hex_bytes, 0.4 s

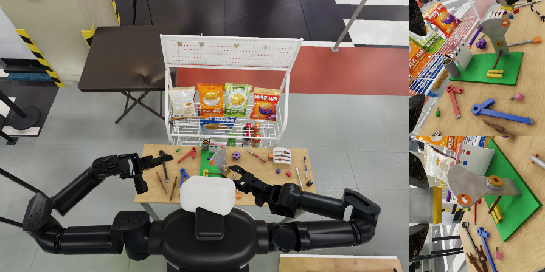R 114 1138 459, -64 50 59, -67 1 -74, 52. L -168 1099 503, 63 65 43, -73 68 4, 86. Camera 1347, 1 86 50, 100 -1 0

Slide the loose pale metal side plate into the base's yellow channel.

76F90390B6F65695E7E1A88971587799F818B2D265
